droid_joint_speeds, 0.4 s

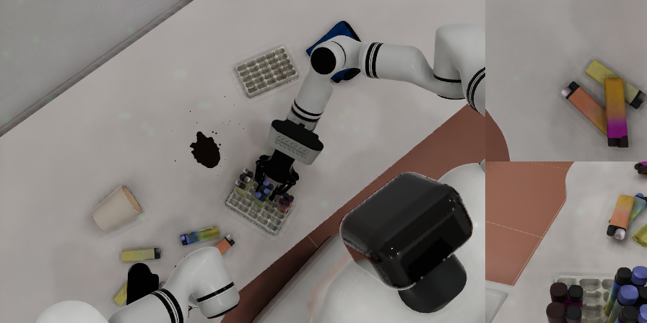R joints 38 106 -125 -47 95 64 -102, 262 -35 21, -16 63 -76, 97 25 0, 26. L joints -58 -81 176 114 -41 -71 -154, 237 237 72, 19 19 -96, 71 -70 0, 36. Camera 117 178 1203, 18 -18 -97, -70 -71 0

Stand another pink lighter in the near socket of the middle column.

[0.00, 0.00, 0.00, 0.00, 0.00, 0.00, 0.00, 0.57, 0.24, -0.70, 0.06, -0.41, 0.58, -0.85, -0.16, 0.42]
